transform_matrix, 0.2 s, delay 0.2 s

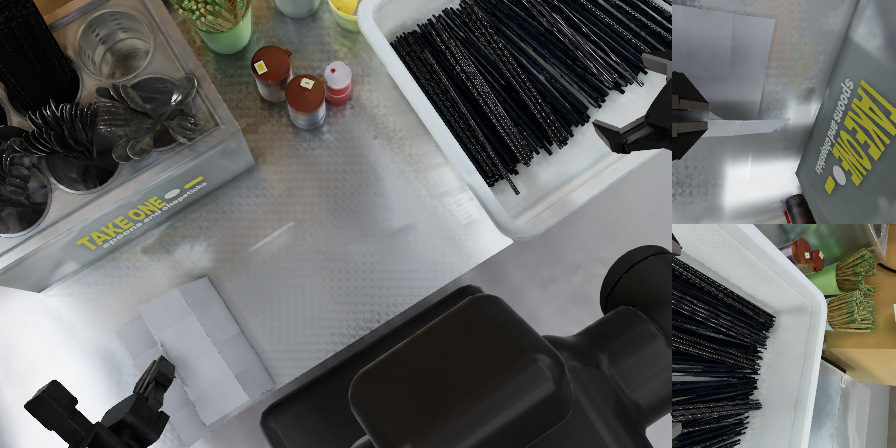R 254 -430 233, 75 31 -58, 37 -93 -2, 107. L 253 281 132, 48 -53 -70, -3 -81 59, 9. Camera 150 60 1302, 13 -8 -99, -52 -86 0
right matrix: 0.542 0.370 0.755 0.254 0.202 -0.929 0.310 -0.430 0.816 -0.016 -0.578 0.233; gripper: 0.107
left matrix: 0.879 -0.033 0.476 0.253 0.257 -0.807 -0.531 0.281 0.402 0.589 -0.701 0.132; gripper: 0.009

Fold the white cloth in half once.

left matrix: 0.881 -0.033 0.473 0.259 0.276 -0.776 -0.568 0.324 0.385 0.630 -0.674 0.083; gripper: 0.000
